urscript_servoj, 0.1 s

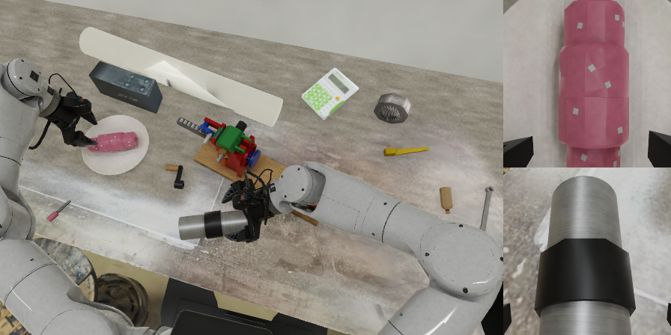R joints 18 -60 -36 -103 71 6 38, 318 77 82, -24 66 -71, 94 34 0, 87. L joints -2 -27 2 -44 -17 3 -88, 463 513 97, 11 -24 -96, -92 -38 -1, 72. Camera 105 -29 965, 38 9 -92, 23 -97 0
servoj([0.3102, -1.0508, -0.6321, -1.7946, 1.2307, 0.1033, 0.6600]) # right
rq_move(8) # right
servoj([-0.0318, -0.4672, 0.0364, -0.7761, -0.2943, 0.0498, -1.5383]) # left
rq_move(50) # left

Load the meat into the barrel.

rq_move(6) # right
servoj([-0.0311, -0.4645, 0.0391, -0.7785, -0.2921, 0.0513, -1.5428]) # left
rq_move(48) # left
